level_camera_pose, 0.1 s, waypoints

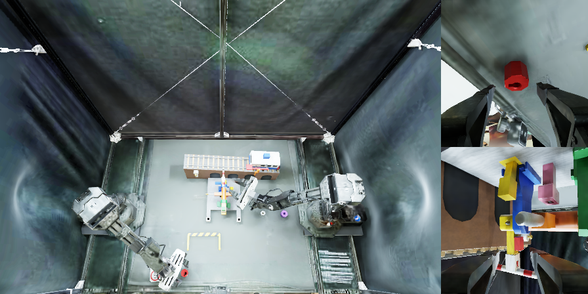R 45 1102 345, -80 36 48, -52 1 -86, 35. L -155 1188 -22, 24 96 -12, 41 1 91, 48. Camera 1228, 0 90 44, 100 0 0
R511776336420536548448501414035 L461797245524596488541501591048

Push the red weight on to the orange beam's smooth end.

R511775336420536548449502414036 L461800245524597490540500592049
